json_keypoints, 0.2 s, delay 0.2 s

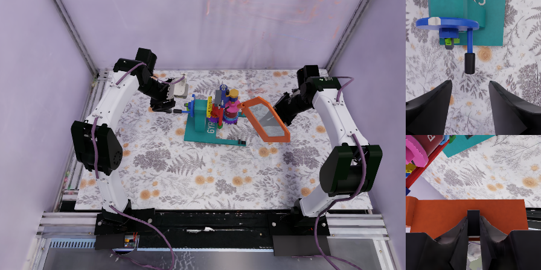R 306 -183 219, 20 53 -82, -62 -59 -53, 14. L 389 147 206, 12 -61 -78, -97 8 -21, 45. Camera -194 15 965, 51 2 -86, 1 -100 -1
{"right": {"points": [282.2, -246.4, 317.7, 316.3, -172.7, 227.7, 295.4, -192.7, 209.8]}, "left": {"points": [374.2, 220.1, 300.0, 357.3, 149.2, 199.3, 420.2, 144.0, 213.2]}}

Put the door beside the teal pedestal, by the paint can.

{"right": {"points": [307.8, -274.3, 310.9, 328.8, -217.0, 207.1, 310.8, -223.8, 201.6]}, "left": {"points": [374.1, 220.0, 299.9, 357.5, 149.0, 199.3, 419.9, 143.9, 213.1]}}
